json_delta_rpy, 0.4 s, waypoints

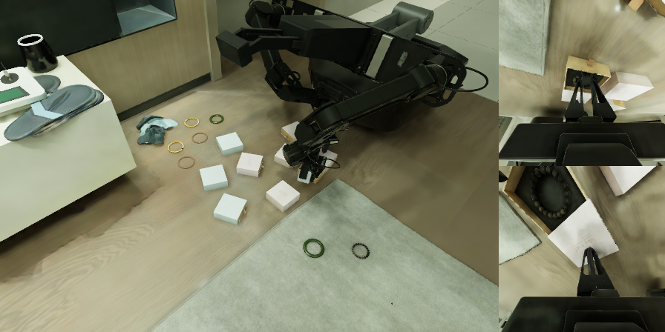R 15 108 51, 14 9 -99, -45 -88 -15, 0. L 148 145 60, -26 -9 -96, 44 -90 -3, 14. Camera 862 617 948, -45 -52 -73, -76 65 0

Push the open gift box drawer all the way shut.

{"right": {"position": {"x": -0.6, "y": 0.0, "z": -10.8}, "rotation": {"roll": 0.0, "pitch": -0.2, "yaw": -0.3}}, "left": {"position": {"x": 11.2, "y": 20.5, "z": -28.9}, "rotation": {"roll": -3.6, "pitch": 3.0, "yaw": -15.3}, "grip": 0.13}}
